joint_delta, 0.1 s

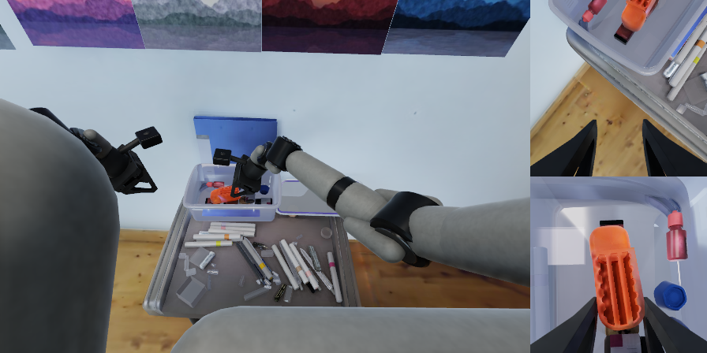R joints -28 -9 -37 -62 -30 29 -61, 568 143 68, 3 55 -84, 100 -4 1, 35. L joints -47 77 -56 -98 38 24 -42, 490 334 172, 27 -37 -89, -80 -60 0, 37. Torso joints 351. Base. Camera 63 60 629, 71 0 -71, 1 -100 1

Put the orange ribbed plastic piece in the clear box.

R500500500500500500500515 L500500500500500500500501 B500500500
